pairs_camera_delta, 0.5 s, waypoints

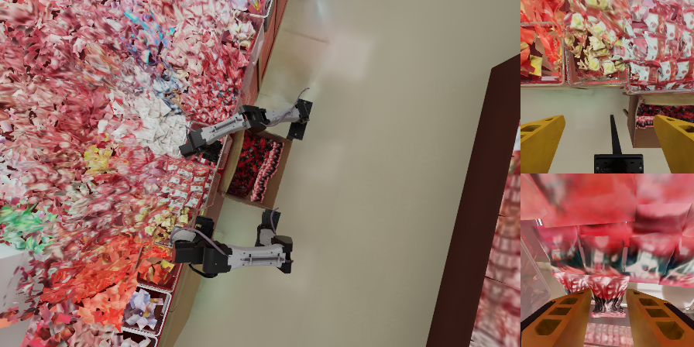R -212 -93 1160, 20 22 96, 32 -93 15, 37. L -244 225 862, -46 -9 88, 29 -96 5, 94. Camera 1182, 0 -7 -100

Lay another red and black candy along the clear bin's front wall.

R: position x=-1 y=+0 z=+0 rotation rx=+0.4 ry=-0.1 rz=+0.0 grip=+3 | L: position x=+0 y=+0 z=+0 rotation rx=+0.0 ry=-0.1 rz=+0.0
